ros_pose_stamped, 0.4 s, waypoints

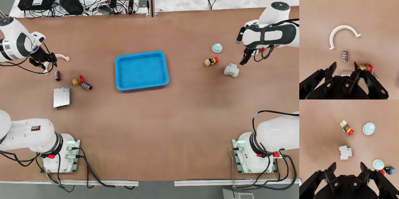R 477 -524 132, -1 0 -100, 90 -43 -1, 88. L 466 637 125, -1 1 -100, 27 -96 -1, 67. Camera -144 -28 1029, 38 5 -92, 0 -100 -6
right_pose: {position: {x: 0.4774, y: -0.5237, z: 0.1318}, orientation: {x: -0.846, y: -0.533, z: 0.004, w: 0.002}}
right_gripper: {position: 0.0876}
left_pose: {position: {x: 0.4662, y: 0.6366, z: 0.1253}, orientation: {x: -0.991, y: -0.135, z: 0.003, w: 0.006}}
left_gripper: {position: 0.0669}

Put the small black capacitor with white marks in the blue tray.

right_pose: {position: {x: 0.4695, y: -0.5186, z: 0.0913}, orientation: {x: -0.810, y: -0.586, z: 0.004, w: 0.003}}
left_pose: {position: {x: 0.4656, y: 0.6475, z: 0.0867}, orientation: {x: -0.990, y: -0.142, z: 0.000, w: 0.000}}
left_gripper: {position: 0.0668}
